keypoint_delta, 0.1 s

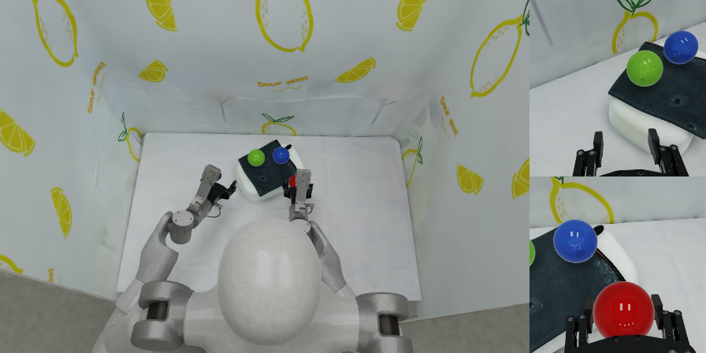R 104 1175 493, 5 51 86, 100 -1 -5, 60. L -136 1153 491, 40 50 77, 89 0 -46, 49. Camera 1288, 0 92 40, 100 1 0

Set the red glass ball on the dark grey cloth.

R453491519501500495471501505 L500500500504500498496500502
